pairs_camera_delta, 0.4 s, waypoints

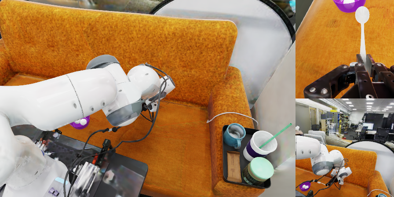R -139 81 1179, -76 50 42, 4 -61 79, 12. Camera 1065, 0 -61 -79

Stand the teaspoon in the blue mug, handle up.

position x=+65 y=-73 z=-24 rotation rx=+4.1 ry=+5.2 rz=-3.8 grip=-12
